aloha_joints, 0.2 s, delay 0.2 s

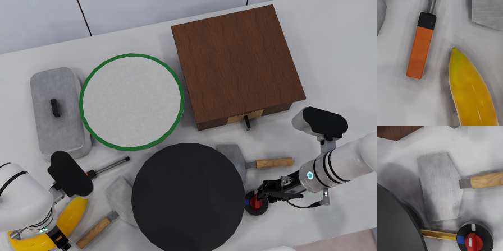R joints 7 107 -92 -98 -126 -93 210, 239 -172 70, 2 44 -90, -27 -86 -43, 24. L joints -50 -80 157 78 108 64 -172, 284 270 28, -4 12 -99, -88 -47 -2, 57. Camera 109 27 1024, 32 -8 -94, -25 -97 0
[-0.871, -1.403, 2.738, 1.368, 1.891, 1.112, -3.006, 0.93, 0.116, 1.867, -1.610, -1.705, -2.199, -1.616, 3.665, 0.38]

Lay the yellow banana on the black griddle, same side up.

[-0.851, -1.415, 2.720, 1.365, 1.915, 1.121, -2.999, 0.94, 0.116, 1.867, -1.610, -1.705, -2.199, -1.616, 3.665, 0.39]
